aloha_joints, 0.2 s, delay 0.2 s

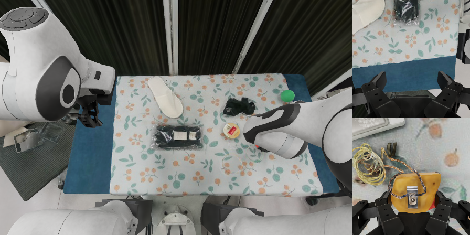R joints -8 13 -6 -159 11 172 26, 358 -360 21, 1 0 -100, -99 11 -1, 64. L joints 1 -41 0 -152 0 112 46, 332 257 327, 0 0 -100, -100 1 0, 85. Camera 93 13 857, 39 2 -92, 5 -100 0
[0.015, -0.710, -0.001, -2.661, 0.006, 1.952, 0.802, 1.00, -0.145, 0.229, -0.106, -2.778, 0.188, 3.007, 0.459, 0.75]

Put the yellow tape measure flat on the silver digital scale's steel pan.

[0.015, -0.710, -0.001, -2.661, 0.006, 1.952, 0.802, 1.00, -0.117, -0.033, -0.242, -2.737, -0.021, 2.705, 0.553, 0.28]
